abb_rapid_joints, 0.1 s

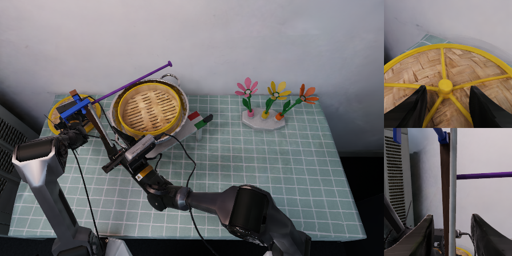R joints 71 121 -77 27 -63 -21, 283 218 288, 68 68 29, 71 -70 -3, 33. L joints 16 128 -64 -24 -34 12, 513 493 55, 77 47 -43, 52 -86 -1, 39. Camera -17 -15 849, 50 1 -87, 1 -100 0
T_ROB_R: MoveAbsJ [71.0,121.5,-77.1,27.4,-62.6,-20.9], vmax, fine, tool0;
T_ROB_R: g_MoveTo 33.2;
T_ROB_L: MoveAbsJ [15.8,127.7,-64.2,-24.4,-34.2,12.0], vmax, fine, tool0;
T_ROB_L: g_MoveTo 39.3;

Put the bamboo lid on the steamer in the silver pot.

T_ROB_R: MoveAbsJ [71.4,115.9,-68.2,28.4,-67.1,-19.1], vmax, fine, tool0;
T_ROB_R: g_MoveTo 34.3;
T_ROB_L: MoveAbsJ [16.6,129.8,-67.5,-24.1,-33.8,11.3], vmax, fine, tool0;
T_ROB_L: g_MoveTo 40.2;
